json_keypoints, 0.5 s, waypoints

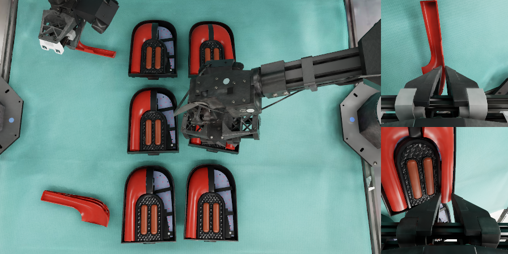R -54 -102 74, -20 -34 -92, -7 -93 36, 15. L 180 260 52, -24 7 -97, -93 27 25, 4. Camera -192 -10 791, 23 -1 -97, 1 -100 1
{"right": {"points": [-30.0, -62.2, 184.7, -53.1, -86.1, 68.0, -55.7, -118.9, 80.6]}, "left": {"points": [208.9, 252.1, 168.0, 168.9, 263.3, 54.8, 191.0, 256.9, 48.8]}}

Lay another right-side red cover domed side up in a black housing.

{"right": {"points": [-29.5, -64.4, 188.3, -53.1, -94.7, 74.1, -54.5, -113.4, 81.1]}, "left": {"points": [208.6, 252.1, 167.9, 170.4, 263.1, 54.3, 189.0, 257.7, 49.3]}}
